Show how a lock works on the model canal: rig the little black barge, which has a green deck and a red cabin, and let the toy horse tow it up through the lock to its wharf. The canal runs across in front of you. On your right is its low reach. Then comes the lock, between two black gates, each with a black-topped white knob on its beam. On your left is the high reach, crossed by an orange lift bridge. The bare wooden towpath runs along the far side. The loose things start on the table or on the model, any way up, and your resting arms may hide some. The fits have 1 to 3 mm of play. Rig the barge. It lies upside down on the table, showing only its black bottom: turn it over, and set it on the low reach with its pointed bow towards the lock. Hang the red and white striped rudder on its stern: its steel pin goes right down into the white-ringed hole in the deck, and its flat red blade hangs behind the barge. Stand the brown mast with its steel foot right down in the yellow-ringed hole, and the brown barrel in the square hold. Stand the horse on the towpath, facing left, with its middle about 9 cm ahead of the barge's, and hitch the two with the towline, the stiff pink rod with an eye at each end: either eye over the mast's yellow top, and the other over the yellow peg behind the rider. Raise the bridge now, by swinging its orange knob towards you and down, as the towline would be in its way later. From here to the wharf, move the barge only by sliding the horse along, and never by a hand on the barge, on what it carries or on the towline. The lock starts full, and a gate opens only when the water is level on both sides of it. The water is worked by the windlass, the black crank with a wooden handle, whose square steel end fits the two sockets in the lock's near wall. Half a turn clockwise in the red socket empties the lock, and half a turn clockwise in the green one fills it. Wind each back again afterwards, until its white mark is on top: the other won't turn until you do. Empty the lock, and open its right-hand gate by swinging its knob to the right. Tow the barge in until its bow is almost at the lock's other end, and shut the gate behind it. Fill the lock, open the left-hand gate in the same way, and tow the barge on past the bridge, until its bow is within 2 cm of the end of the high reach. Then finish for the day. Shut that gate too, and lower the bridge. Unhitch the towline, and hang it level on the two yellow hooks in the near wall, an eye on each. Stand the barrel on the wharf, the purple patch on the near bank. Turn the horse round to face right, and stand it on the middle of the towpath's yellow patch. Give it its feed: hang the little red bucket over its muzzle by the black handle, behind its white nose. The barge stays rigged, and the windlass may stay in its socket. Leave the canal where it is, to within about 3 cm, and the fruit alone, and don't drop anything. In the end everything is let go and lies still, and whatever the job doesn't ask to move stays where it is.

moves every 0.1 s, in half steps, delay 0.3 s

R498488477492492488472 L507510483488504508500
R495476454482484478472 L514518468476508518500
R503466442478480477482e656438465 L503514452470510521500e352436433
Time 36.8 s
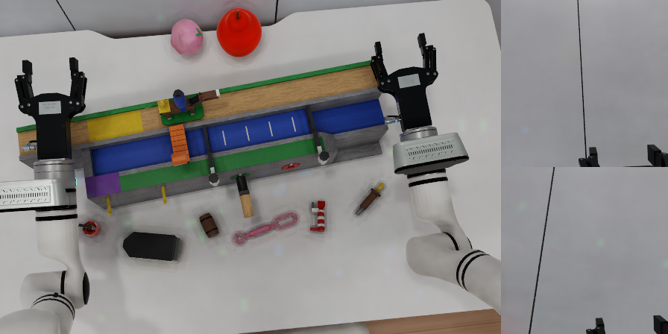C576 R560686354485490598598484514062e591649248 L426675339493480598600502508062e437645232

R500462437478478475500 L494514448467510522500e387438433
R499464441480478478500 L500516449469512523500
R498470447480478478500 L503516452471512521500
R498472449482478476500 L505516454473512521500
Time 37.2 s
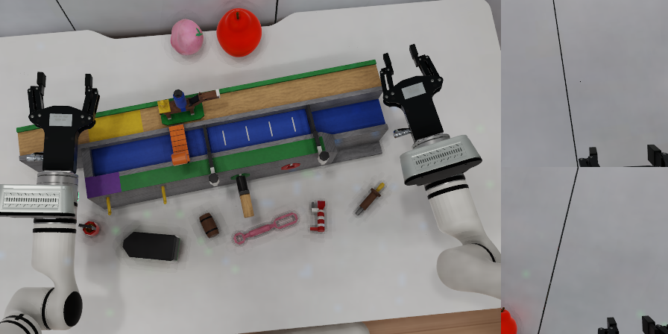C576 R558682344473507596591469528035e611640244 L431679332502499600599516499062e419636224

R497472451482476478500 L509516453473514521500
R497474451482476478500 L510514451472514519500e460442464
R495476452484474477500 L510512451472514519500e466442465
R493478454486472477500 L510516449474516519500
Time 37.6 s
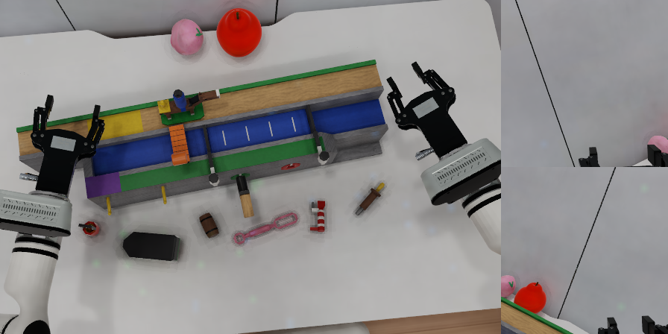C576 R557677334461526588579461547035e627623242 L435683322510519598594530484062e406624217

R494480456486472477500 L511516451474518519500
R494480456486472477500 L511512451474520519500
R494480458488470479500 L515508454476522518500
R496482458489468482500 L513510456476522518500e487440502
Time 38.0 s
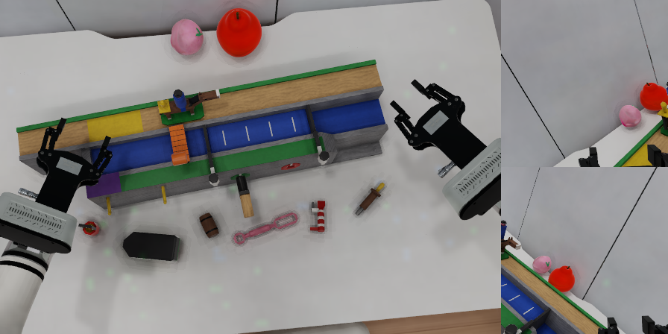C576 R556674325452540578564456563035e633606243 L438686314517537591587537469062e401614213

R497482463491466482500 L514510458476522518500e493444507
R501486462493466484500 L515514456477522516500
R507492465492466486500 L516514458477524516500
R504492460489468496500e508568451 L515512462479526516500
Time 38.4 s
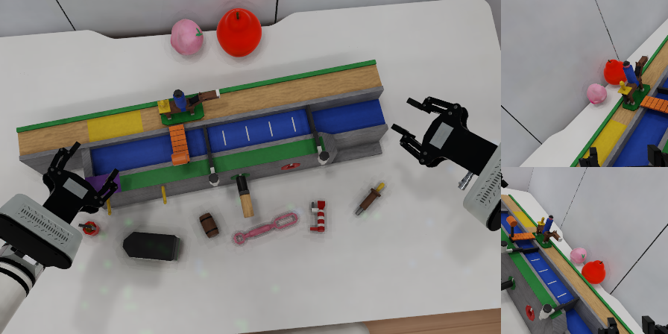C576 R553669315440555558539456581035e635593240 L442689302525558578574540446062e397600215

R497488463490466498500 L517508467481526515500
R496490467492466498500 L516512469481528513500e507464526
R496488471496464499500 L518514471480530510500e509472526
R493488472496464501500 L512522468480528510500
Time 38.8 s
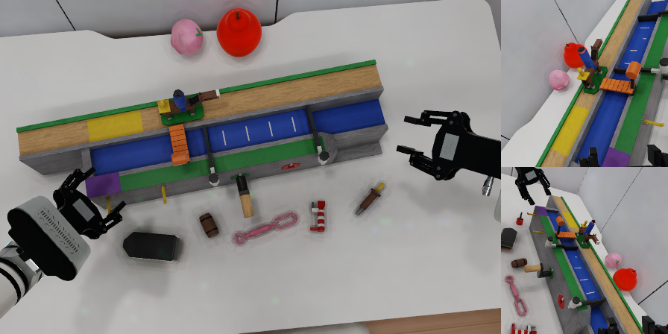C576 R553668307432562539513458590035e638601232 L446694292530573561558536427062e398590220

R493486474495464503500 L514522470482530509500
R492484476495464503500 L515524474480532506500
R492484478495464503500 L514532470479532504500
R490486478497464506500 L516536470479532502500
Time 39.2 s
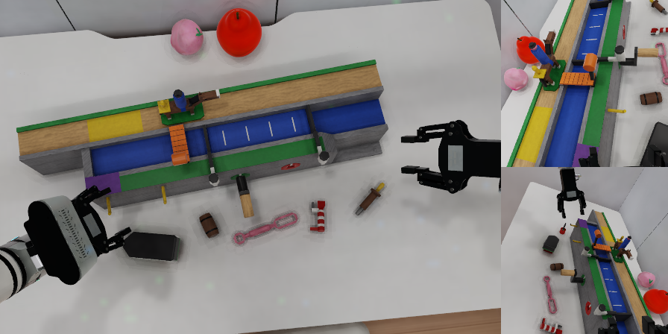C576 R552666300425563520491461591035e636604237 L449697286536582545541529414062e399586225

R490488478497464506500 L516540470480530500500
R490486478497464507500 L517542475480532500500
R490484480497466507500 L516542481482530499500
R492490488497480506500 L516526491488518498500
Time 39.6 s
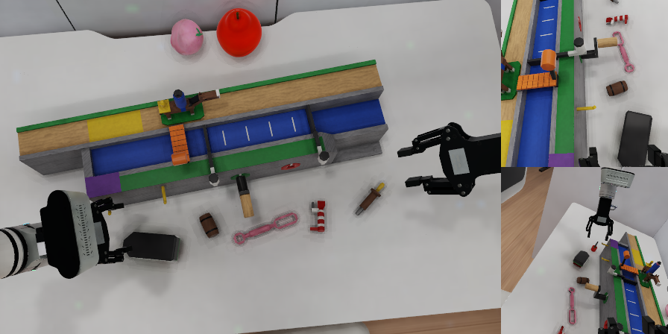C576 R551663294421561494465462586035e631607248 L451705279541589521516515403062e401592230

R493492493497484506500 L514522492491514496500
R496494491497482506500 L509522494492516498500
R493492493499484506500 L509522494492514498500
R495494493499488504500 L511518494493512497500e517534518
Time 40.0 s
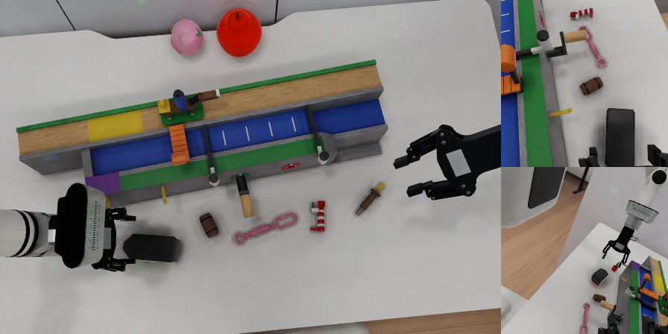C576 R549661291420557479451461579035e625609258 L452711277543590505500506400062e404600236

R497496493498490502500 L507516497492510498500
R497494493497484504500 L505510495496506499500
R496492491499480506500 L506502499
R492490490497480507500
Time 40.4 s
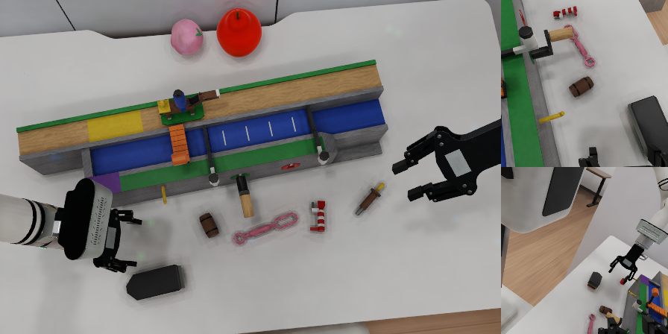C576 R549659290421554471446461574035e620609263 L453715276544590498493501400062e406605239

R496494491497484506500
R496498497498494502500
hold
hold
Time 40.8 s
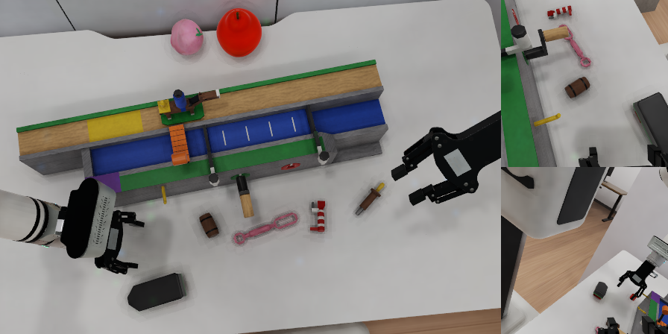C576 R548658287424550459438458566035e613609269 L453716275544590496491500400062e408606240

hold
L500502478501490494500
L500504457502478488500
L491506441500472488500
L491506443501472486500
